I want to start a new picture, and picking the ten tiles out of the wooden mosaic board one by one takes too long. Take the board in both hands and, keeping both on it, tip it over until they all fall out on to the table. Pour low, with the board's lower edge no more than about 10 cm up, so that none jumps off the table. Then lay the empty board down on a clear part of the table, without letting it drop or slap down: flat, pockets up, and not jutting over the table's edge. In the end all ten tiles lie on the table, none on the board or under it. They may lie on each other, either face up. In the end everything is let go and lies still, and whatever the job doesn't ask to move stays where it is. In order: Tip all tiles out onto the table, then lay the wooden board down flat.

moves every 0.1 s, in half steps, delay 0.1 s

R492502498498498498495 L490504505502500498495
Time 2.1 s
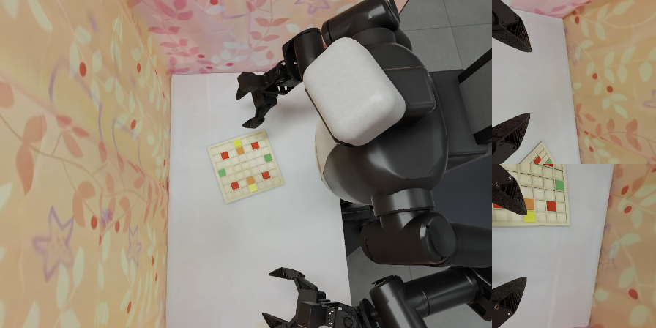C576 R493771362442581490479497598093e604722380 L509742221421559517520497598093e637700239

R486502495498498496495 L481508513502500494495
R478500497498498496500 L473506519502502494495e477514447
R476500495496496496500 L471504520504502496500e475510443
R482500497 L485504509
R484500499498500498490 L487506511502500496490
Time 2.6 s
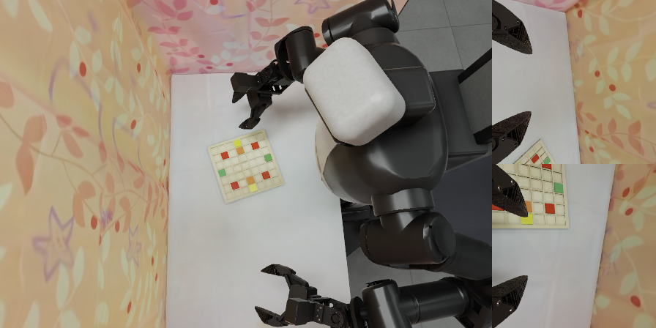C576 R490772360445583487477500597088e597725381 L505744224424562519519494598087e632703230

R486504495498498496490 L483510517502500494490
R482502497498498494492e463502546 L477506523504502494492e464520460
R482502499498498492500e444498577 L477506523504502494500e462520458
R479500509498498492500e429494584 L479510515502500492500
R476496509496498492500e430496572 L479510521504500494500
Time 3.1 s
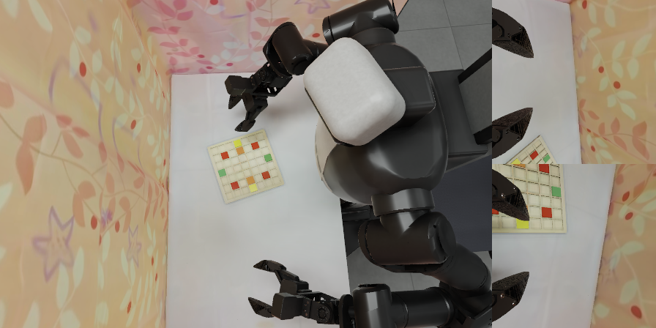C576 R488774357449584483474504596078e589727387 L501747228428567521518490598078e624708223

R472496508496498492500e435496557 L475506521504502496500e457524474
R474498509498498494487e444498537 L481510523504500492487e455518472
R480502503498498494487 L483512519504500492487
R484504497496498494490 L483510521504500494490
R484504495496498494500 L483510523504500492500
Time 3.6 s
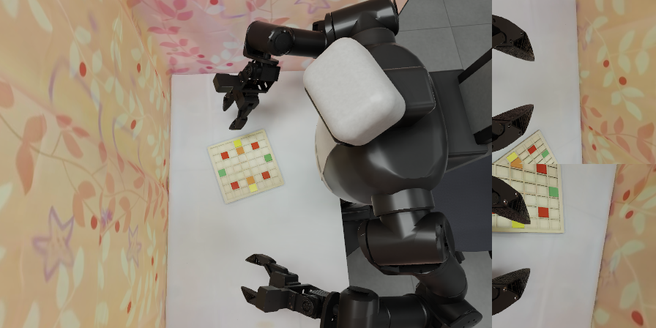C576 R483774357455587479472509596068e576726398 L497750234433571523517485597067e613716219

R486504497498498494500e467492524 L481508525506500492500e448526493
R488504495496496494500e467490526 L479508523506498494500e454518490
R488504495496496494500 L485514517504498492500
R488502495 L487510519504500494500
R490504495498498494486e472482531 L485506521504500494486e473504487
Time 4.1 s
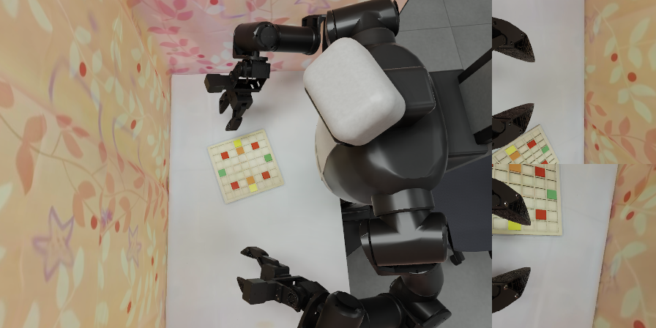C576 R481775356460588475470513595066e569725402 L493753239438574525515480597065e601722219

R494506494498498492486e470476542 L491512524504500492486e475500483
R494508500500496492490 L491516522504498492489
R494506494498496494500 L493516528504498492500
R490504495498498494500e472478531 L492516530507498490500e488484463
R492504494496498494500e470470540 L493514528507498490500e493472448
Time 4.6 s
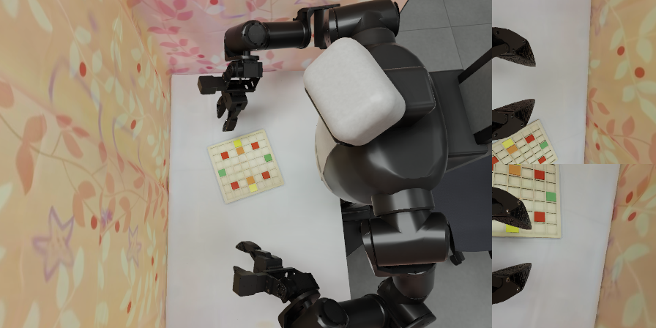C576 R479776354466590472469517594053e562722407 L491756245442577527512475596052e594724217

R494506500498496492500 L501522522503500488500
R496506496498496494500 L499518522502502492500
R494504498500498496486e477476525 L497514524502500492487e488478463
R498504494500498494486e474468533 L499514524502498492487e488474459
R502506498500498492490 L507520526501498490490
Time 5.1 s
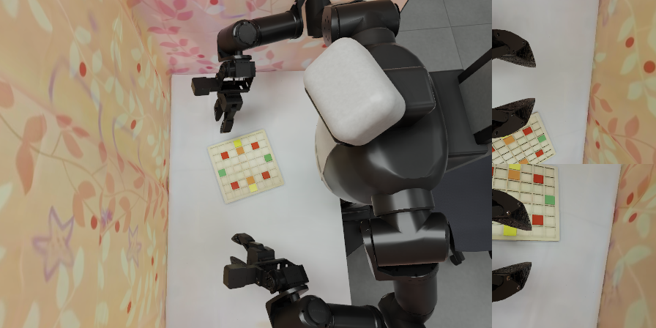C576 R478777352472591470469521593046e555716414 L489759251447580529508471595046e591719209

R500506496500498492500 L506518528503498488500
R496506496500498494500e475480515 L501516528505498490500
R496504494498498494500e473474521 L499516526502498492500
R500506498500498494500 L501516528503498490500e480502499
R498504498500498496500 L499512524502498492500e482502497
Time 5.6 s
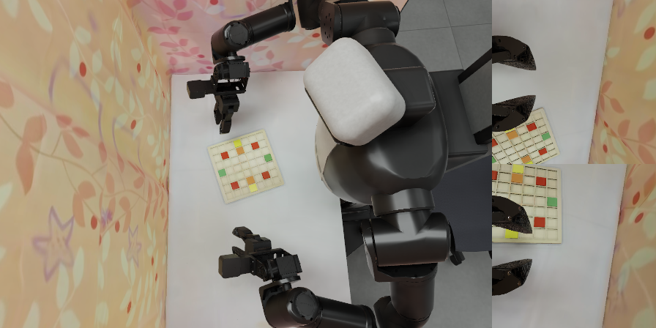C576 R478778351478592469469524592040e549711418 L490764257454584529503469595040e587719207

R500504496500498496483 L501512522502498492483
R500504494500498494483e478484507 L505514526502496492483
R502504494500498492488e476482509 L505514526500496492487
R502504498502498494500 L506514530503498490495
R502504496502500494500 L504514530503498490500
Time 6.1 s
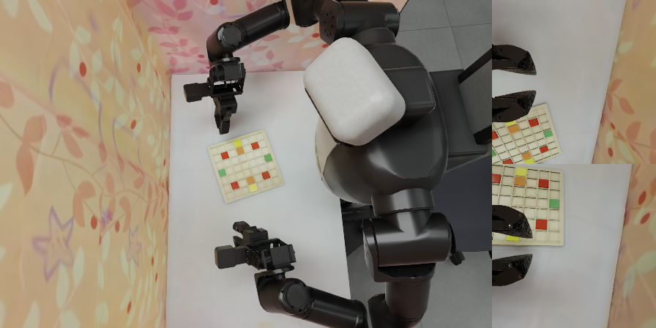C576 R478779350483593468468525591025e545709418 L491767262459587528498468595024e583720208

R502504494500500494500 L504514528502496492500
R500504494500498494500 L504514530502496492500
R500504496e482486505 L505512524502498492500e486500499
R500504496500500496500e484484507 L505510524500498492500e484498493
R506504498502498494500 L507514522498496492500
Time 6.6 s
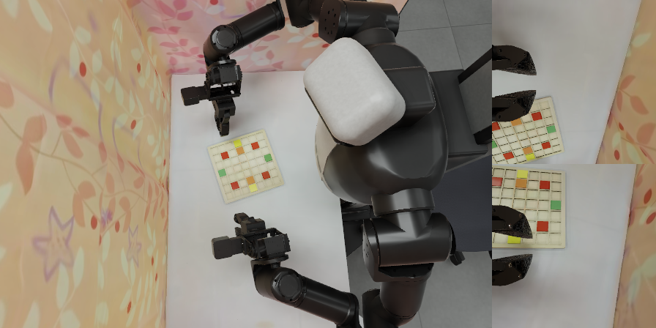C576 R479780348488594469469526591024e541708417 L492770269465589528492467594023e580723210

R504504496502498494500 L511514527501498490500
R504504496502498496500 L510514529501498490500
R504504496502500496500 L507514526500496492500e482498497
R506504494502500494500 L508514530500496492500e480496491
R504504494502498494500e482490499 L509516524498498492500
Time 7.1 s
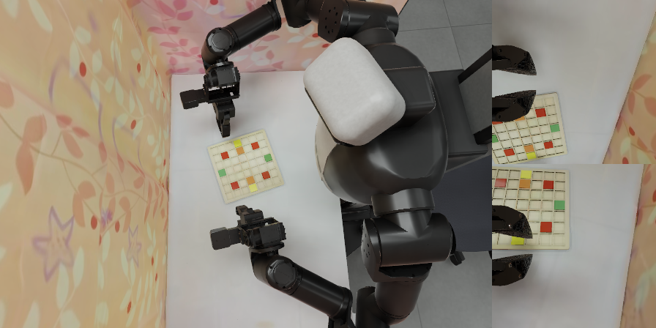C576 R481781348493595471470526592024e538707417 L494774275471592527486468594023e576724212

R502504496e484488501 L507512520500498492500
R502504498502500496500 L509510523500498492500
R506504496504500494500 L509512524498496492500e478496495
R504504494504498496500 L510514529499496490500e474494493
R504504494502498496500 L513514525499500490500
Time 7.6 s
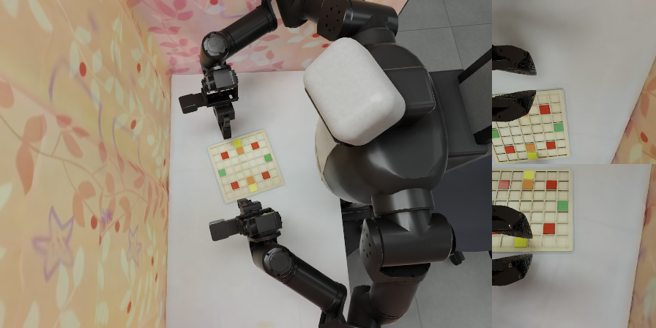C576 R482782346498596473470525592024e535706416 L496777281477594525480470593023e572724213

R506504496502500494500 L511514525498498492500
R504504496 L509512523498496492500
R502502496502498496500e488492501 L507510522500498492500e474492491
R502502498e486490501 L505508520500498494500e471486482
R500502500 L505510510496500496500
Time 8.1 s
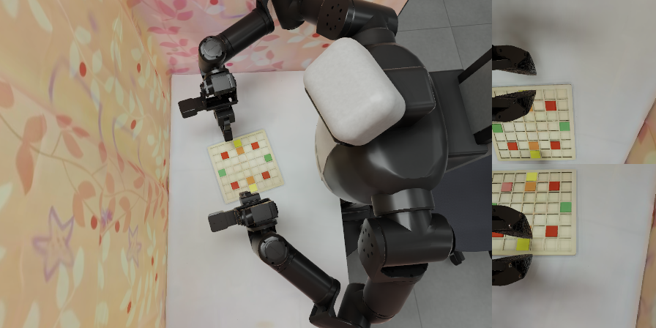C576 R484783345502597474470525592024e532706414 L498780287484596524476472593023e568725214

R504504500502500498500 L509510513498500494500
R504502498 L505508512
R502502498502500498500 L503506512500498496500e479488487
R500500498 L503506512e473484483
R500500498502500498500 L504506506498500496500
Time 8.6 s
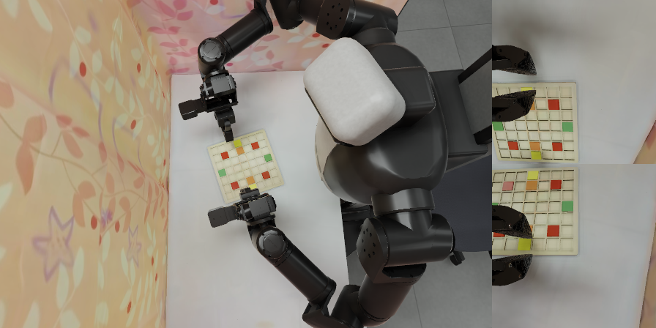C576 R484784345503597476470524592024e531706414 L500782289487596523473474593023e564724213

R500502498 L506504508
R502502498500498498500 L504504508498500496500
R502502498 L503504510e476488491
R500500498502500498500 L503504512500498498500e473484485
R502500498e490492501 L504506504498500498500
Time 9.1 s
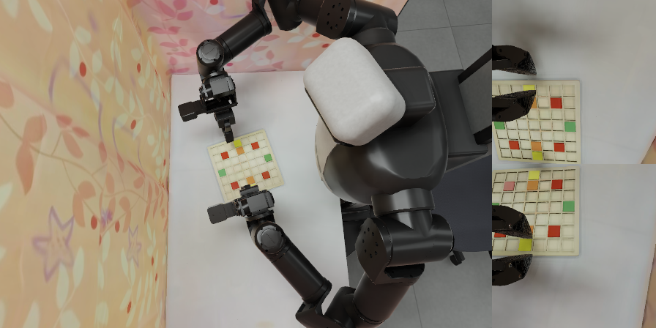C576 R485784345505597477470523592024e530706413 L501783292490597522472476593023e560722212

R500502498e490490501 L506506508500500496500
R502502500502498498500 L504504508
L504504508498498496500e478490495
R500500498 L504506508e472488493
L500504504
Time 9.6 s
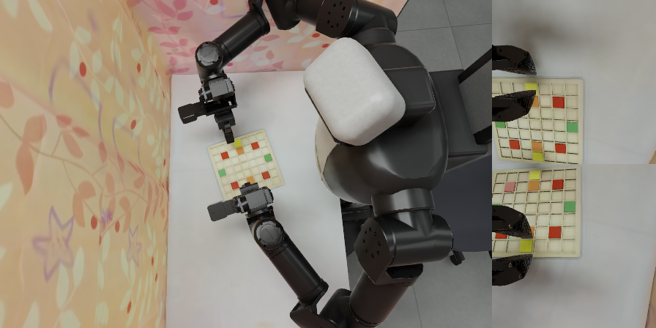C576 R486785344506597478470523593024e529705413 L502784294492597522470477593023e557721211

hold
hold
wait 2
R500510502 L500512502
R502520504 L500522504
R504526504 L502526506
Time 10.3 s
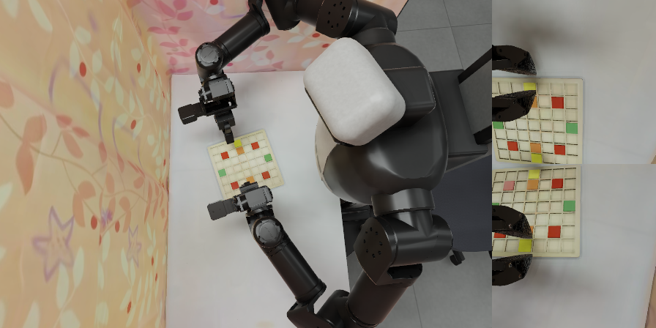C576 R485785344506597478470522593024e529705413 L502785294492597521470477593023e555720211

R504516502 L504516504e486492495
R502514502 L504516504e482490493
R500518504 L498518502
R504520504 L500520502
R504518504 L500516504
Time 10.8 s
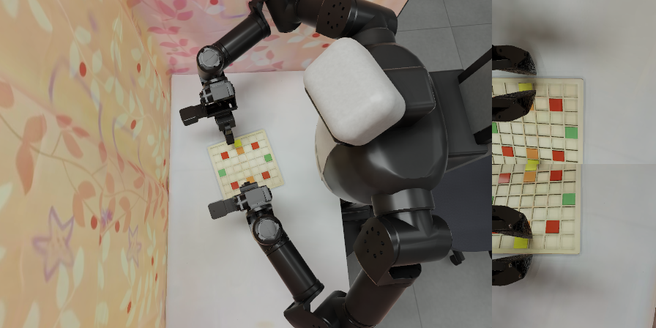C576 R485790345506597478470522593024e529707412 L502791295493597521470478593023e553719211

R502510502 L500508504
R502510502 L502508504e488492495
R502512500 L502512502e486492495
R502512502e494496502 L500512496
R502508502e494494502 L500510498
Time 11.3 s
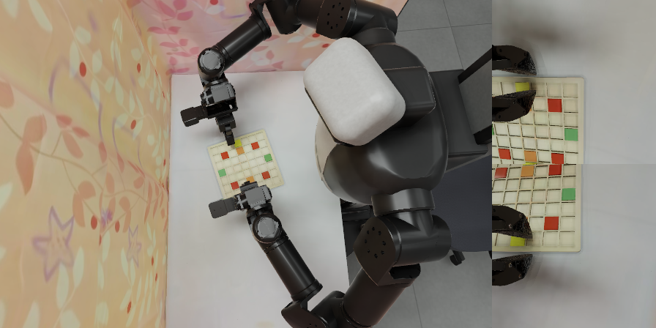C576 R486793345506597478470523593024e530708411 L502794296493597521470477593023e551719211

R500508504 L500508500
R500508502 L500506500
R500508500 L500506500
R502508500500500498490 L502506502500500498491e490492495
R502508500500500498490 L502506502500500498491e488492495
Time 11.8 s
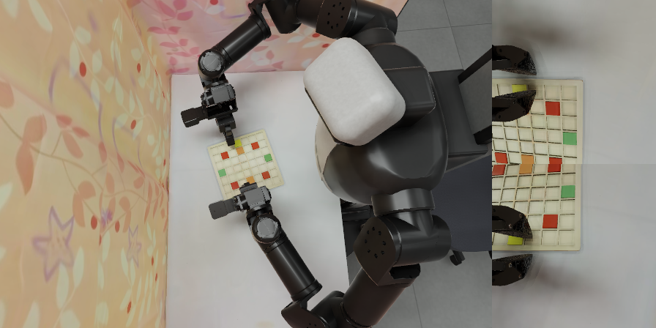C576 R486795345506597478470522593023e529707412 L501795296493597521470477593022e551719211

R502506500500500498486 L500506498500502500486
R504506500500500498490 L500506496500500500490
R506506498500500500494 L500504498500500500494
R506504494 L500502502
R506498496 L502496500
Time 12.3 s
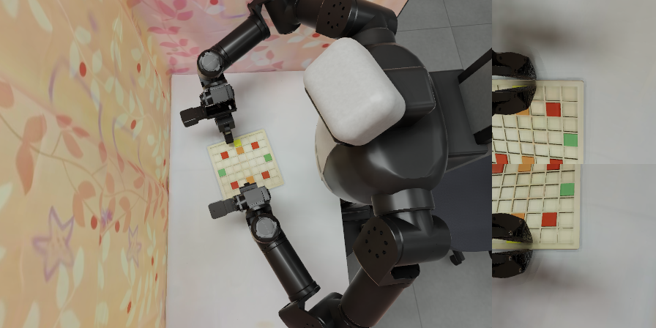C576 R485795346506598479470522593010e529707411 L502796296493598521470478593010e549718210

R506492498 L502490498
R506486498 L502484498
R504484498 L500480500e491488489
R500488500 L498486500e490488491
R498494500 L496494500
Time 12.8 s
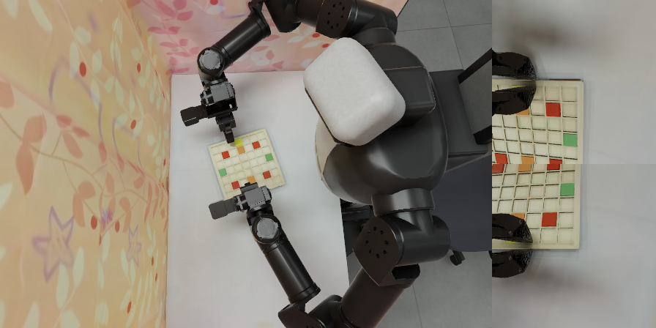C576 R486793346507597479470522593009e529706412 L502793295494598521470478593010e549717209

R500498500
hold
R500488498498500504500 L496486504500500506500
R500476496495500510500 L496476506497500512500
R504478494495500510500 L500476506497500510500
R507480490495500510500 L499478510497502510500
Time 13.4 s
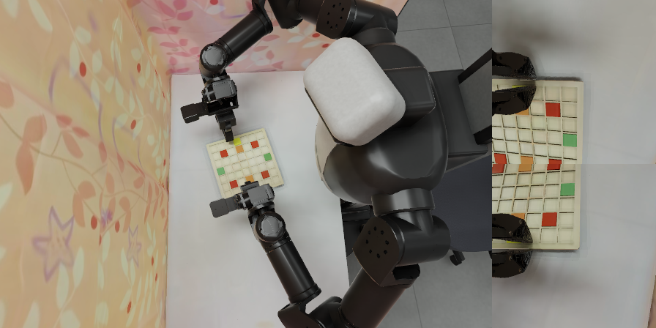C576 R485790346502597478469522593009e531705415 L501790295488597519471478593010e549716208

R505476488493500514500 L493474512497502514500
R507474486493500514500 L495470518497502516500
R511478485493500510500 L497474520499502514500
R507478486491500512500 L495472522499502514500e488496501
R505474484489500515500 L491468520499504518500e486494501
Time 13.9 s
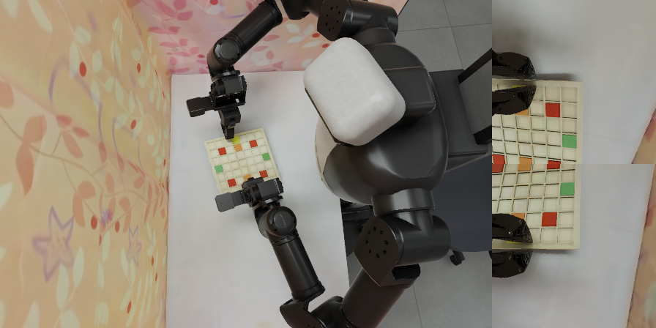C576 R483784346489596476468520593009e537703421 L499785295477596514473480594009e550717209

R505470484489500515500 L489464517499506520500
R511480483492498508500 L495476516499504512500
R509482484491498510500 L491476518499504512500
R503478484489500513500 L485472517499504518500
R503474486489500513500 L485468519501506520500
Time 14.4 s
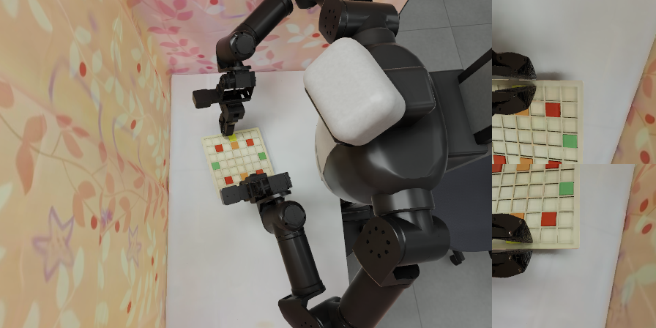C576 R481779347475593472467518592009e544698426 L496780296464593510478481596009e548716209

R509482484492498508500 L491476520501506512500e490496501
R509484484491498510500 L491478518501504512500e486496503
R503480484489500513500 L483472517499506516500
R505478486489500513500 L483470519499506518500
R507484486491500510500 L487476519499506514500
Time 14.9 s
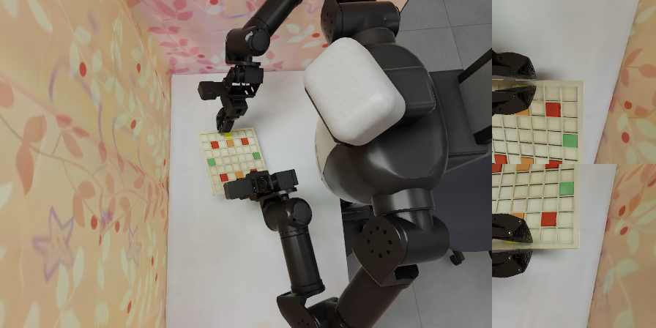C576 R477773348461587469466517592009e550693431 L492774297452587508483482597009e547716209

R507486486494500508500 L489478519501506514500
R501482486491500512500 L481474519501506516500
R499480488491500514500 L481472521499506518500
R505486486491500510500 L485478519501506514500
R505486486491498510500e520494505 L487480519501506514500
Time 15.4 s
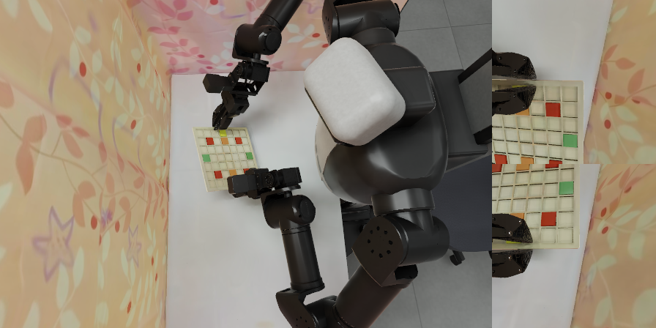C576 R474769349450580468466516593009e554688434 L487770297441580506488483598009e546716210

R501482486491500514500 L481476519499508516500
R501482488491500514500 L479476521499508518500
R505488486493498510500 L485480519501506514500e508510508
R505488486493500510500 L485482519501506514500e510510509
R499484486491500514500 L481478521501506516500
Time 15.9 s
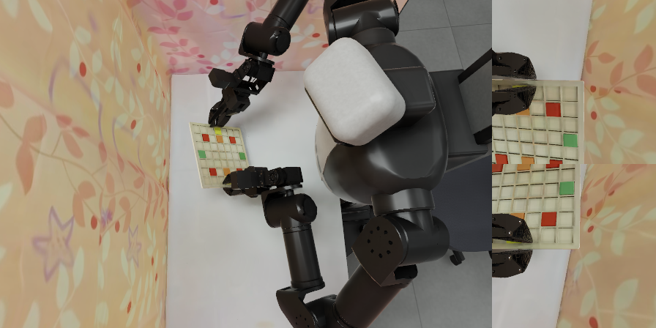C576 R470765350439572467466514593009e557685436 L482766298431572506493486599009e546716211

R499484488493500516500 L479478521501508518500
R505490486493498510500 L487484521501508512500
R505490486493500510500 L487484519501508512500
R497484486493500514500 L479478521501508518500e514512509
R497486488491500516500 L479478521499508520500e517516511
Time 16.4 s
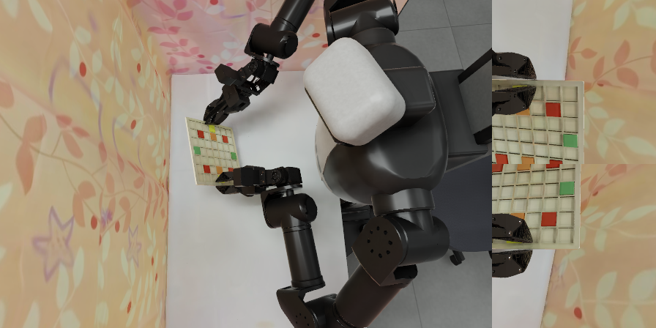C576 R466761351428561467467511594009e560685436 L476762299421562507499488599009e547717211

R505496486494498508500 L493488522501506510500
R507496486493498510500 L491488522503506512500
R499488488493500516500 L483480523501508518500
R503494488493500514500 L487484523501508516500
R505498486496498508500 L493488522501506510500e516512509
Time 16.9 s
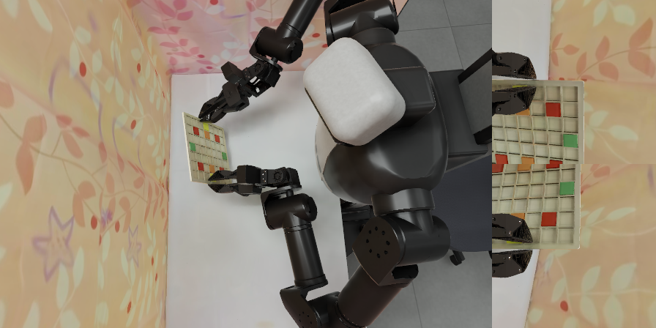C576 R463757352419549468469509594009e564688435 L471758299414550507503491600009e549719212

R505496484495498510500 L493488522501506512500e520514509
R503492486493498514500 L491486522503506516500
R503496486493498514500 L491488522503508514500
R505498486495498510500 L495490522501508512500
R505498484495498512500 L495490522501508514500
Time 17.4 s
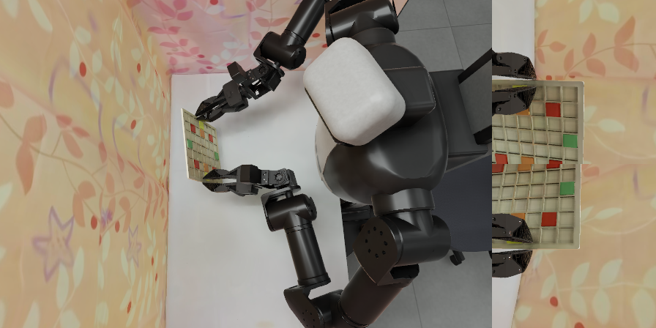C576 R461755353413538469470507595009e568693433 L467756300408538509507493600009e551720213

R505496484495498514500 L495490522501506514500
R507500484495496512500 L499492522501506512500
R507498486497496510500 L499492522503508512500e516512509
R507500484498496508500 L501494522504508508500e516510509
R507500484495496510500e523526481 L501494520501506510500
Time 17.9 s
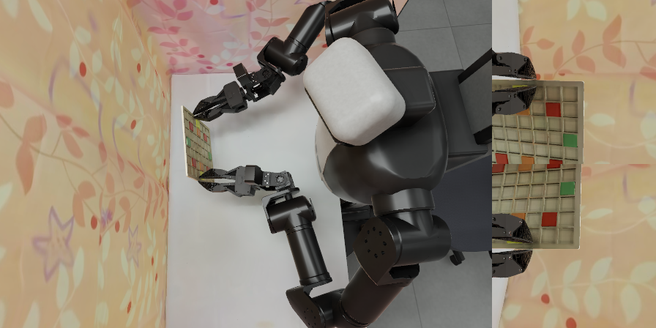C576 R459754354408527470471505595009e571699429 L464754301404527511510495599009e553721214

R505494484495496516500 L497488522501506516500
R507496486497498518500 L499492524501506518500
R509500484497498512500 L503496522501506512500
R509502484497496516500 L505496520501506516500
R507496484497496528500 L505490522501506528500
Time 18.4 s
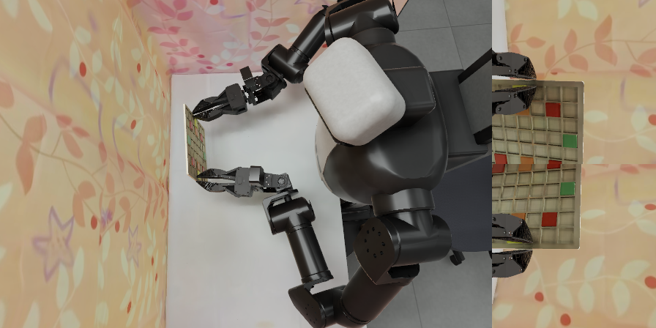C576 R458752354405514472472503596009e576706423 L462753301402514511511498599009e554723216

R513506485496496530500 L511500521498506530500
R517510483499496528500 L515504521499506528500
R515510483499494526500 L515506519499504526500
R513510481499494526500 L515508519499504526500e516524545
R513510481501496522500 L513508519499504522500e514520541
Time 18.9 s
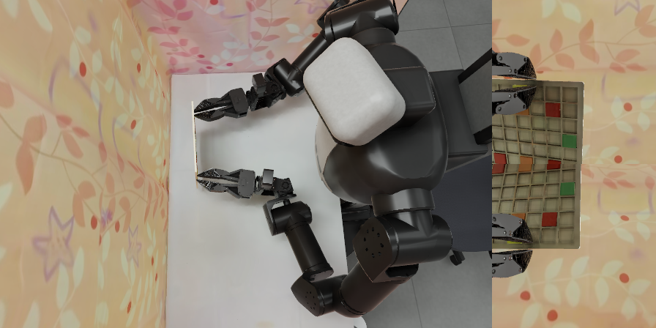C576 R459752355405487472472498596009e578717411 L463752302402487513512503599009e556727222

R511512479501496516500 L511508517499504516500
R509506478502494508500 L509502517500504508500
R507504478502494502500 L507500516
R507500478502492502500 L507496516
R507500478502492502500 L507496516
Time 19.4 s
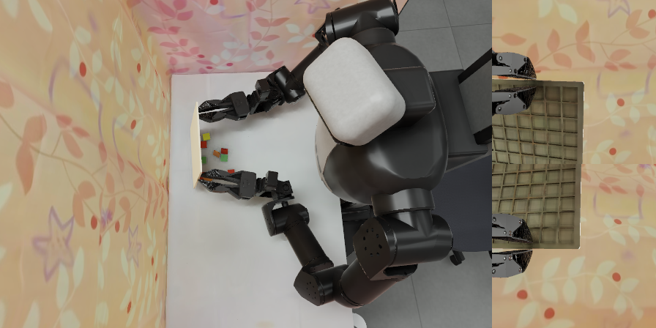C576 R460753355406478473473496596009e576723404 L464753302403479513512505599009e557729227

R509502478502494500500 L507496516
R509502478 L507496516
R509502478 L507496516
R511500479500494500500 L507496516
R511500479500494500500 L507496516
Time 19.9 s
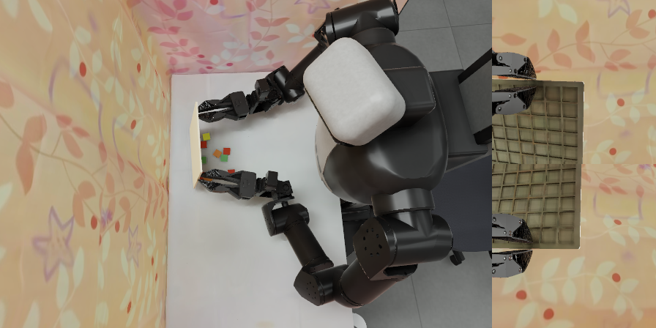C576 R460753355406478473473496596009e576722405 L464753302403479513512505599009e557729227

R511502479500494500500 L507496516
R511502479502494500500 L507496516
R511502479502494500500 L507496516
R509502478502494500500 L507496516
R509500476502494494500 L505494514500504494500
R507498476503494486500 L505492514501504486500
R510494470501492478500 L506488508503504480500
R512492465501492474500 L508488502505504474500
R514490457501494472500 L510486495505504472500
R517490451501492472500 L511486491505504472500
